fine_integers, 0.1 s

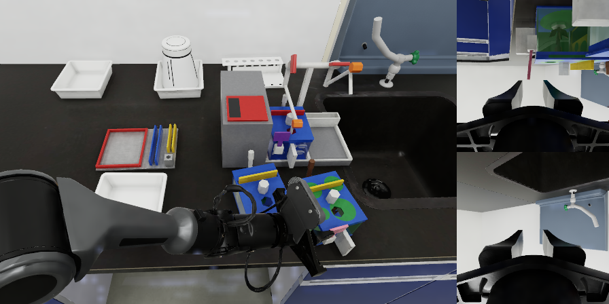R 175 -443 295, 70 -57 -43, 63 78 -1, 26. L 225 -198 131, 24 -90 -37, 97 26 0, 30. Camera 2 -3 604, 66 -3 -75, -2 -100 3
17458,-44268,29499,6770,19269,-4450,2582,22512,-19752,13106,12534,16282,-8451,3028

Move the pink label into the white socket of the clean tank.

17456,-44271,29499,6781,19282,-4452,2566,22412,-19770,12852,12651,16283,-8356,3048
